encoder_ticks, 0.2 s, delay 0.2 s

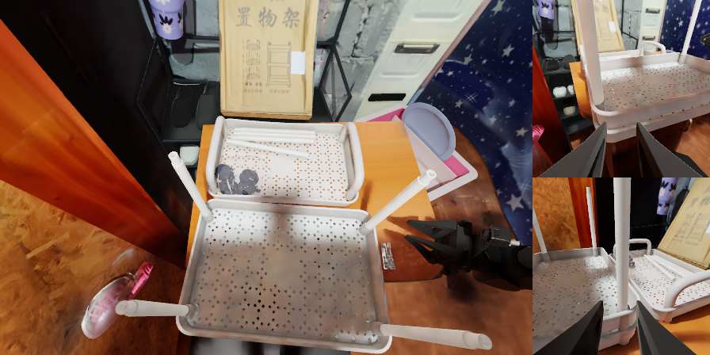R joints -27 67 91 -84 -32 15 -64, 365 -282 141, 42 91 1, 91 -42 0, 31. L joints -64 -17 -7 100 -5 -4 49, 129 178 108, 91 -40 -10, -41 -91 -1, 29. Torso joints 38. Base. Camera 216 24 613, 50 -1 -86, 0 -100 1
1744,2816,3082,1090,1679,2219,1322,31,1324,1858,1966,3187,1996,2005,2608,29,38,0,0,2048

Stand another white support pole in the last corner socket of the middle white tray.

1745,2823,3082,1092,1680,2219,1322,32,1324,1858,1966,3187,1996,2005,2608,30,38,0,0,2048
